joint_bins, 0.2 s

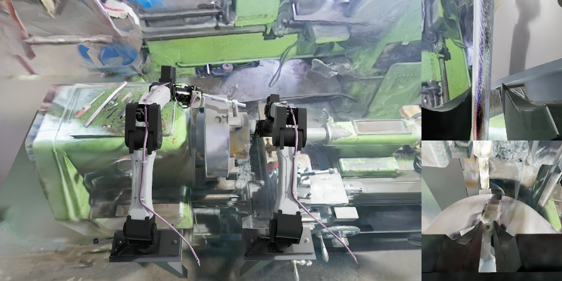R joints -6 160 115 -37 -3 84, 516 -221 59, 14 4 -99, -99 0 -14, 14. L joints -4 145 116 -27 58 102, 584 37 266, 23 -87 -44, -70 17 -70, 34. Camera -154 -3 1089, 53 1 -85, -1 -100 -2

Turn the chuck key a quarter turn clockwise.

128 128 128 128 128 128 0 128 127 126 131 127 127 98
